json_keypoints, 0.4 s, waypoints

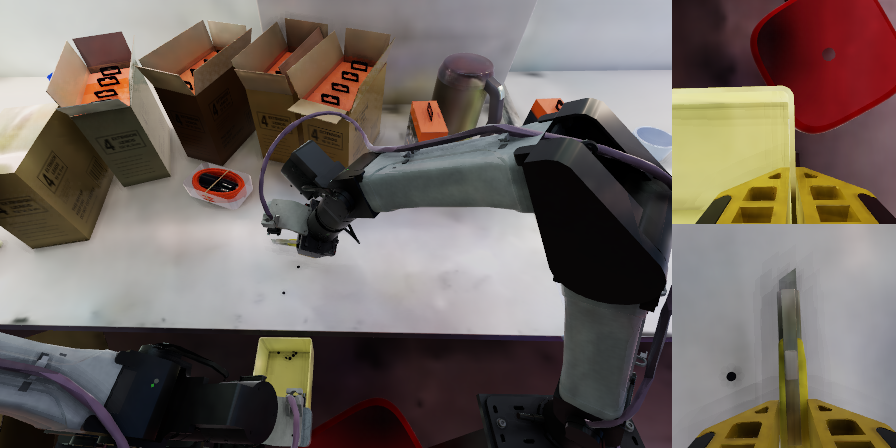R 290 73 45, 23 40 -89, 97 -11 21, 13. L -2 106 -21, 3 -42 -91, -100 0 -4, 2. Camera -63 1 546, 62 3 -78, 2 -100 -2
{"right": {"points": [262.4, 24.9, 151.6, 274.1, 74.5, 41.7, 306.7, 70.9, 48.6]}, "left": {"points": [-6.1, 156.5, 88.2, -13.2, 106.1, -21.0, 8.6, 106.0, -20.2]}}

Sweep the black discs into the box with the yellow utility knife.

{"right": {"points": [269.7, 27.1, 149.9, 288.4, 75.3, 41.1, 307.9, 73.1, 45.3]}, "left": {"points": [-6.4, 157.4, 88.3, -14.5, 107.0, -20.8, 5.5, 106.8, -20.3]}}
